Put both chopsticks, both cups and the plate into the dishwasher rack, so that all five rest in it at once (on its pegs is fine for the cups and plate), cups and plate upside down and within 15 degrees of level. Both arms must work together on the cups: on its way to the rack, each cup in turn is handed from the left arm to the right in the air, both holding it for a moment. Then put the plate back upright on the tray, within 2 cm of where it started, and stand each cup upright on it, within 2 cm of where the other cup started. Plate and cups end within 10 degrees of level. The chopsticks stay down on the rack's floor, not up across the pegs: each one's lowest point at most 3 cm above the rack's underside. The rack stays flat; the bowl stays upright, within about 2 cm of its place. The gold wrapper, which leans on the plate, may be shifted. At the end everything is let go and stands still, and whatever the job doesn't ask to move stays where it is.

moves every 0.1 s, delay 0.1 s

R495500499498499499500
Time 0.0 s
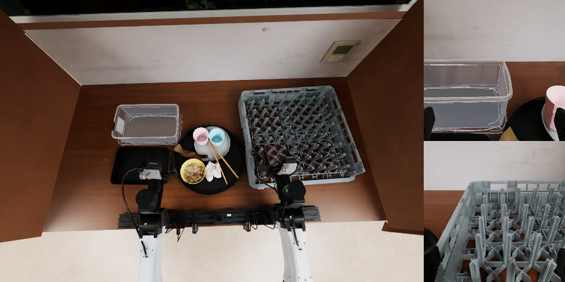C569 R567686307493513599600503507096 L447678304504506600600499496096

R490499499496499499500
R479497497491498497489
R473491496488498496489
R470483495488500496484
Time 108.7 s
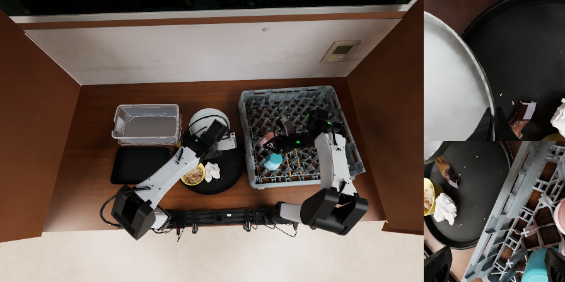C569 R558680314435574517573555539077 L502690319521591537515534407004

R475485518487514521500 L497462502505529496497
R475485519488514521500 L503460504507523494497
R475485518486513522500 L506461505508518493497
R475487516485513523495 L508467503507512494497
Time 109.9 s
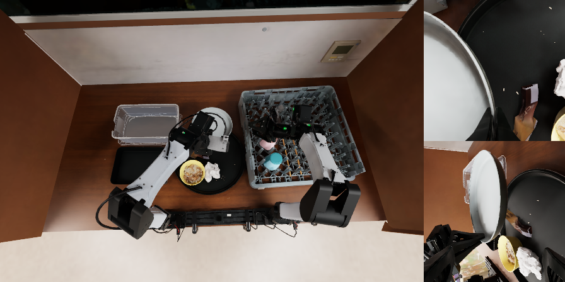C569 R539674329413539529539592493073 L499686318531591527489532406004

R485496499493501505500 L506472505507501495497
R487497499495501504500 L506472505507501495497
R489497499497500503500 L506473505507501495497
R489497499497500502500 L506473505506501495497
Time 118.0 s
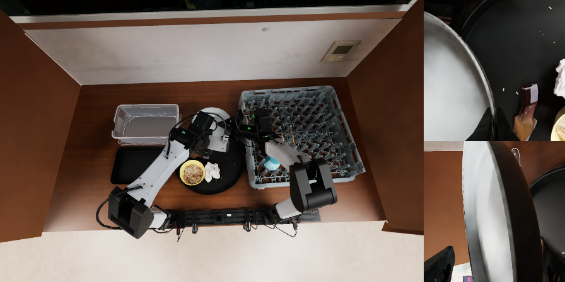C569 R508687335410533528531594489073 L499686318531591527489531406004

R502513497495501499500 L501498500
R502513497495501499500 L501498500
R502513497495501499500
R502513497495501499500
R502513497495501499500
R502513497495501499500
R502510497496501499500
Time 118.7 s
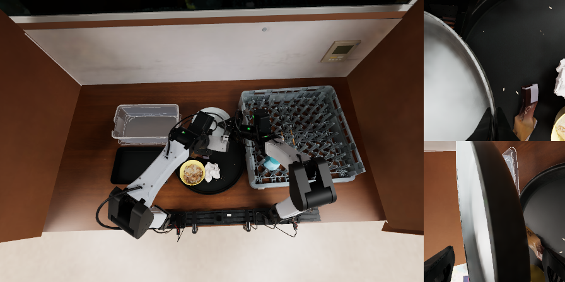C569 R508689335410534527532594487073 L499686318531591527489532406004

R502509497496502499500
R502509497496502499500
R502509497496502500500
R501506499
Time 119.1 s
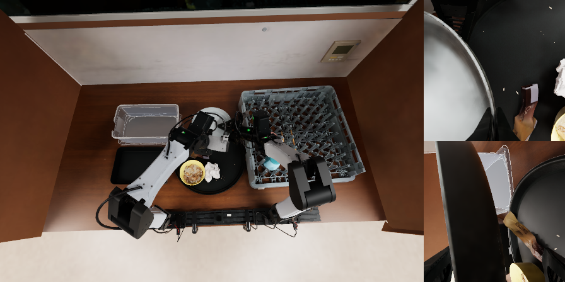C569 R509691334411536527532593483073 L499686318531591527489532406004

R501504500
R500499501501500500500
R499494502503499500500
R499494502
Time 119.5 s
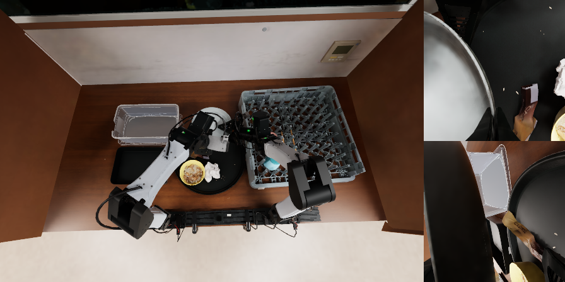C569 R509692334411536527532593482073 L499686318531591527489532406004

R499494502
R499494502
R499494502
R499494502
R499494503
R499494503
R499494503
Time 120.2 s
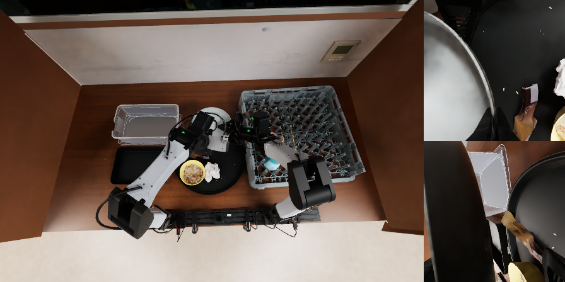C569 R509692334411536527532593483073 L499686318531591527489532406004

R500495502
R500495502
R500496501
R500496501
R500496501
R500496501
R500496501
R500496501
R500496501
R500496501
R500497500
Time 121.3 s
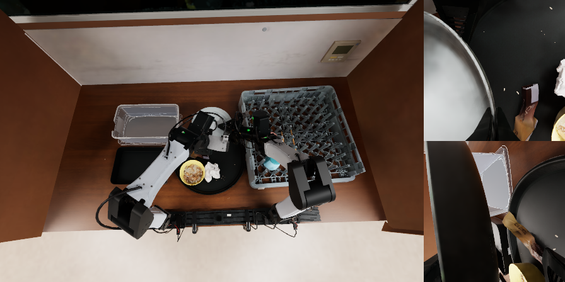C569 R509691334411535527532593484073 L499686318531591527489532406004

R500498500
hold
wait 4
R500498500500500501460
R500498500500500501460
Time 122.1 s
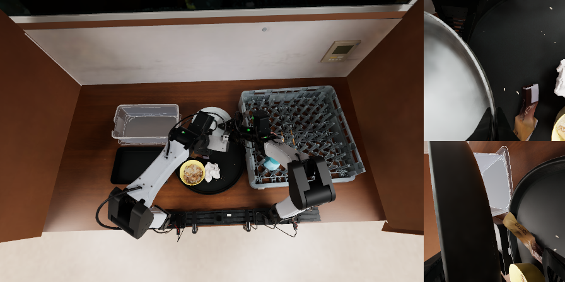C569 R509691334411535527532593484052 L499686318531591527489532406004

R500499500500500500460
R500499500500500500466
R501501500499501500478
R502504501499502500483
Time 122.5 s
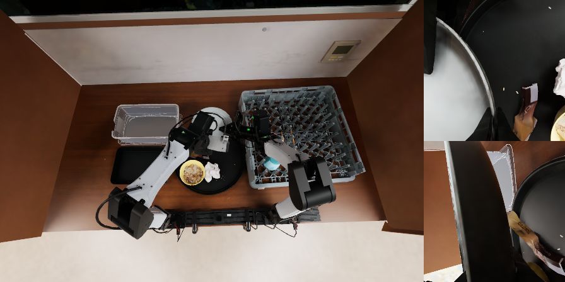C569 R508690334410534526531594486018 L499686318531591527489532406004

R502504500499502500483
R502504500498501499483
R502505500
R502504500
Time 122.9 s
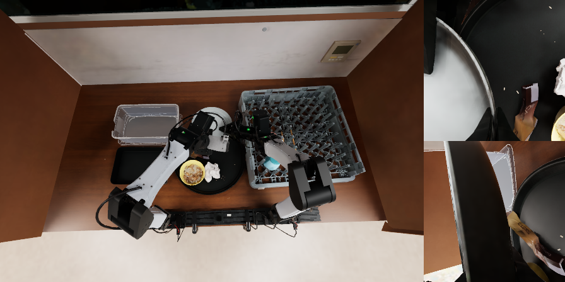C569 R508690334410534527532594486018 L499686318530591527489532406004

R502504500 L500501500500500500529
R502504500 L500501500500500500529
R502503501 L500501499499500500518
R502503501 L500502499
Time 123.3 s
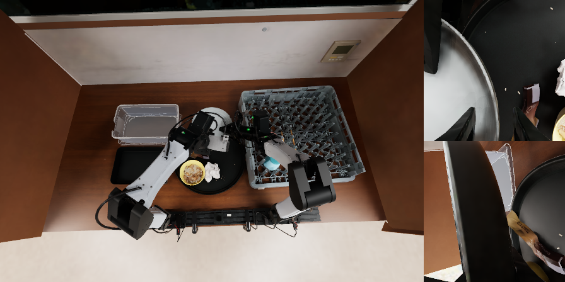C569 R508690334410535526532594485018 L499685318531591528489533406031

R502503501 L500503499
R502503501 L500503499
R502503501 L500503499
R502503501 L500503499
R502503501 L498501498
R501503501 L497498497
R501503500 L494490494
R501503500 L492483492
R501502500 L489474491
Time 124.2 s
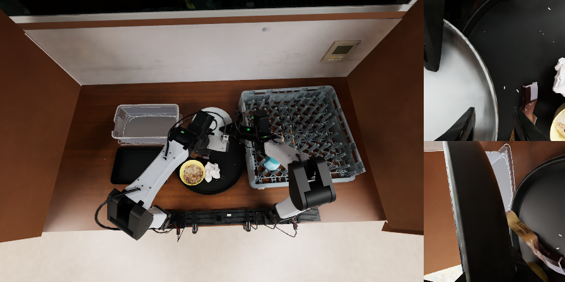C569 R508690334410535526532594485018 L498682317530591527489532406031

R500502500 L488470491
R504498501502502500490 L489472491
R509494502503503500490 L490475492
R518484503508506499490 L493484494
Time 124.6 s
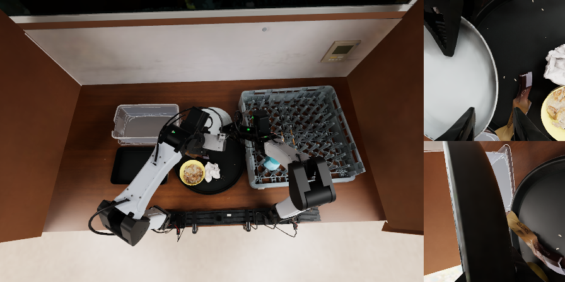C569 R508690334410535527532594485018 L494672314530591528490533406031

R528474504512508499490 L495491495
R523478502511506499490 L497497496
R524479502511506498490 L498501497
R526482502510507498490 L498502498
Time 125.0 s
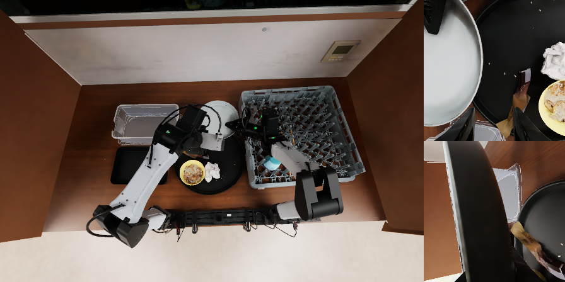C569 R516681337413531537531595494018 L493668314531591529490533406031

R531478503512509498490 L498503498
R533475504513510497490 L498503498
R533475504514510497490 L498503498
R531478504513509496490 L498503498
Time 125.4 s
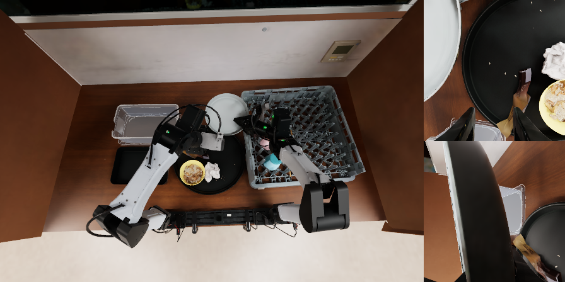C569 R526671339418526550533594504018 L493668314531591529490533406031

R534483506512511495490 L499504497
R537485508512512494490 L499504497
R532491507509511494490 L499503498
R533495509508513493490 L499503498
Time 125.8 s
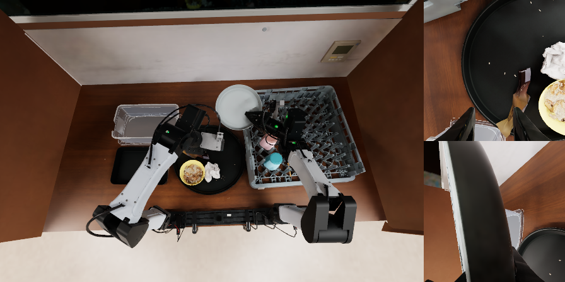C569 R537664342425522563538592512018 L493668314531591529490533406031

R536498511508515491490 L499503498
R532500509506513492490 L499503499
R535501511507515491490 L499503498
R538501512507516491490 L499503499
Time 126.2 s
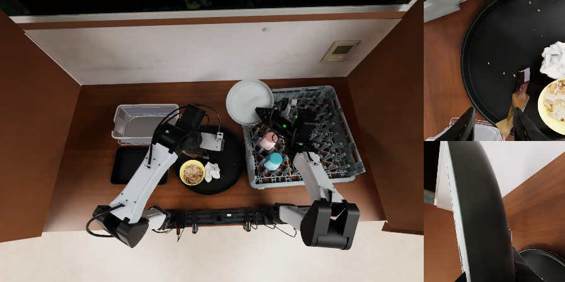C569 R546663345436522573546588514018 L493668313531591528490533406031

R533501510506514492490 L500503499
R536500511507515491490 L500503499
R539499512508517490490 L500503499
R534501509506515492490 L500503499
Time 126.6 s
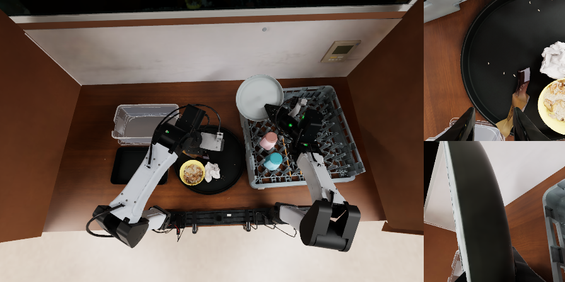C569 R557661350449521583555582514018 L493668313531591528490533406031

R537503510505516491490 L500503499
R540502511506517491490 L499503499
R535503510506515492490 L499503499
R538506512505516492490 L499503500
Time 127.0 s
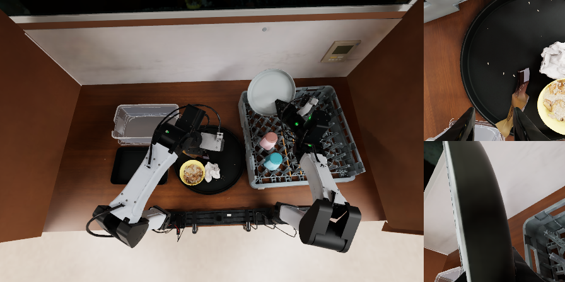C569 R568658353464516592564576512018 L493668313531591528489532406031

R541510513504518491490 L500503500
R537512511502516493490 L500503499
R536511511502516493490 L500503500
R537509511503516493490 L500503500
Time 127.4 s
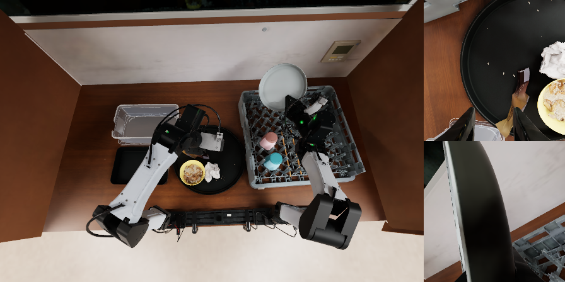C569 R577657357478512597571570508018 L493668313531591528489532406031

R533509510502514494490 L500503500
R528508508501512495490 L500503500
R518506505503506475490 L500503500
R512504503505502455490 L500503500
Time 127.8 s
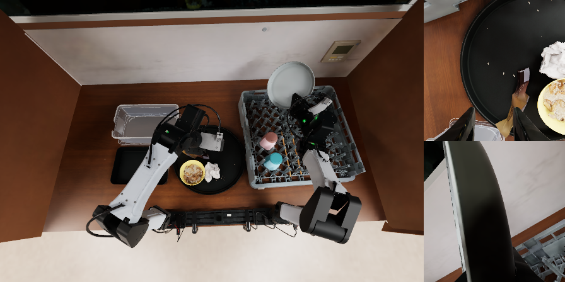C569 R585659360489511599577563502018 L493668313531591528489532406031

R508503502506499439490 L500503499
R507504502506497431490 L500502500
R506505501506496427490 L500502500
R505505501506496425490 L500502500
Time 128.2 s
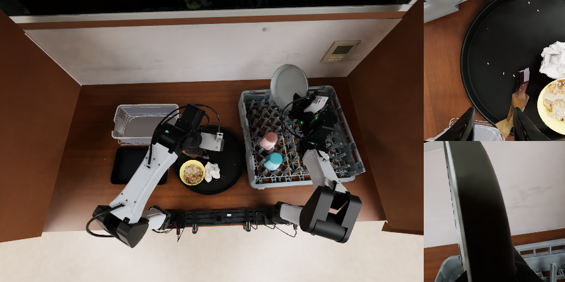C569 R587659360490510599599506509018 L493668313531591528489532406031

R505505501506496424490 L500502500
R505505501506496423490 L500502500
R505506501506496423490 L500502500
R504506501506496423490 L500502500
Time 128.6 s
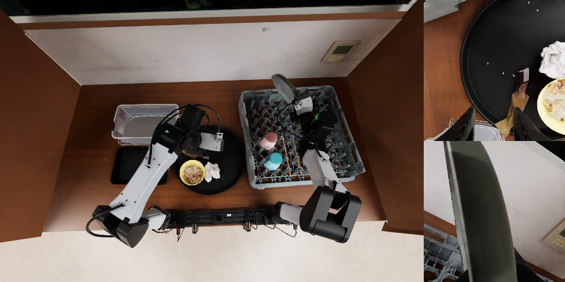C569 R588658360491510599576436513018 L493668313531591528489532406031

R504507501505496423490 L500502500
R504508501505496424490 L500502500
R504511501503498445490 L500502500
R504514501502499467490 L500502500
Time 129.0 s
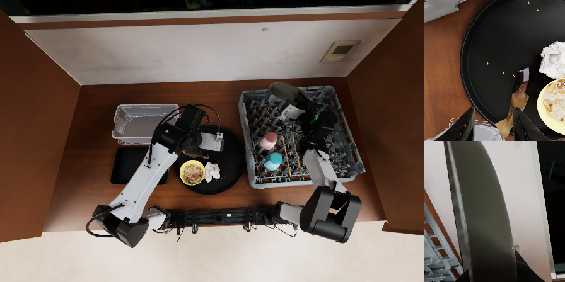C569 R589657360492509599514402510018 L493668313531591528489532406031

R504522501501501484490 L500502500
R503531500499501493490
R503539499497502498490
R503539499497502500490
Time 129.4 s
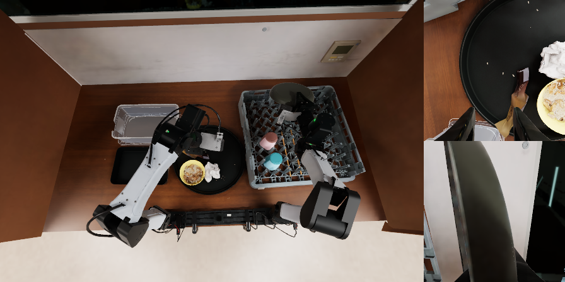C569 R589660361492506600500400506018 L493669313531591527489532406031

R503535499497502501490
R503527499497502502490
R503523498498502502490
R503521498
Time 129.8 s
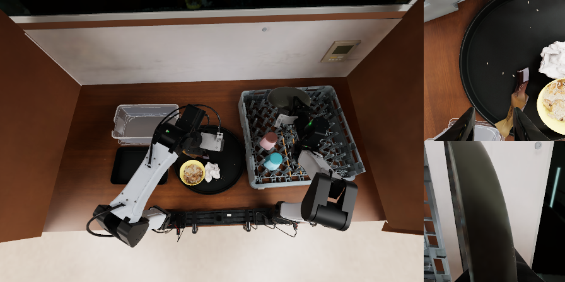C569 R589665361492505600499400505018 L493669313531591527489532406031

R503524498497502502490
R503525498497502502490
R503521498497502502490
R503521498497502502490
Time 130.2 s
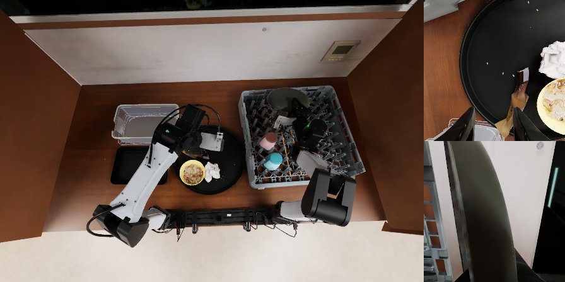C569 R589669361492505600499400505018 L493669313531591527489532406031

R503521498498502502490
R503519497498502502490
R503518497497502502490
R503514497497502502490
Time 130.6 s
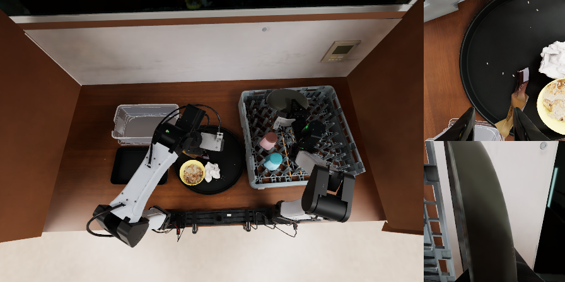C569 R589671361492505600499400505018 L493669313531591527489532406031

R503512497497502502490
R503512497497502502490
R503512498497502502490
R503512498497502502490
R503512497497502502490
R503512497497502502490
R503512497497502502490
R503512497497502502490
R503512498497502502490
R503510498498502502490
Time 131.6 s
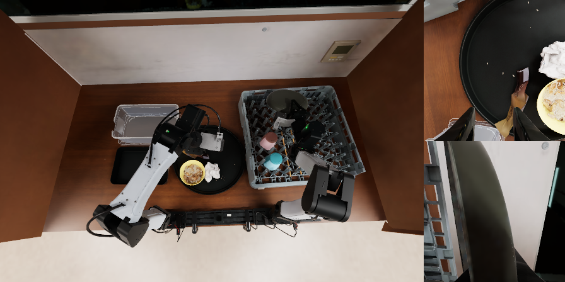C569 R589672361493506600499400506018 L493669313531591527489532406031

R503508499
R502507499
R502506499
R502504499
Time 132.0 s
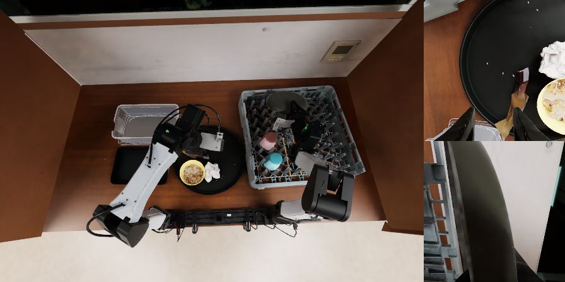C569 R589673361493507600500400507018 L493669313531591527489532406031

R502504499
R502504500
R502504500
R502504500
R502503500
R502503499
R502503499
R501503499
R501503499
R502502499
R501502500
R501502500
R501503500 L500506502499500502500
R501503501 L499512504498501504500
R501504502 L498525509496502508489
R501505503 L497535512495502511489
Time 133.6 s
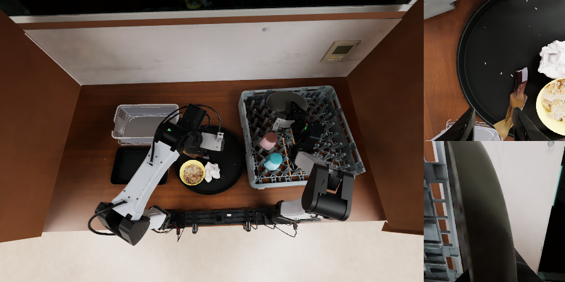C569 R590674361494507600500400507018 L493672314529593524487528405026

R501504503 L496531512497502511495
R500503503 L495531514498502512489
R500503504 L496531516498503512489
R500503504 L497537517497503514494
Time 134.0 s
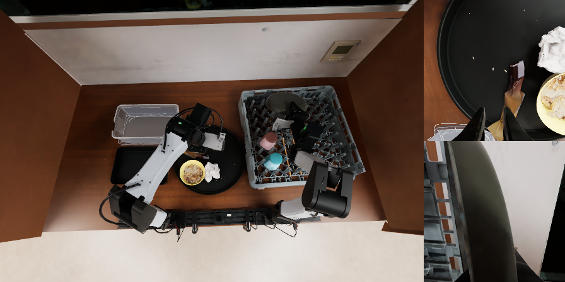C569 R590676361494507600500400507018 L492683316520597517483520403013

R500503504 L498526515499503511500
R500504504 L498523515501503510500
R500506504 L499524517501503509500
R500508503 L500527516500503510500
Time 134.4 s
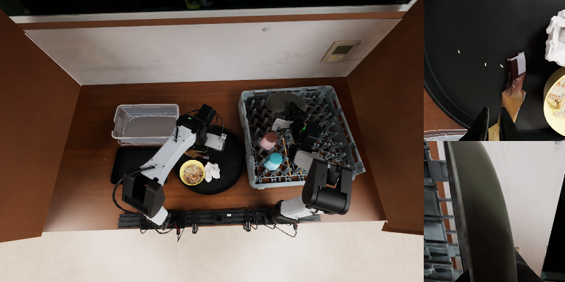C569 R590678362494507600500400507018 L490696320508599509480511403010

R500511502 L500528514501503508490
R499513501 L502521513503503505490
R499515500 L502518509503503504500
R499514499 L500516503501502505500
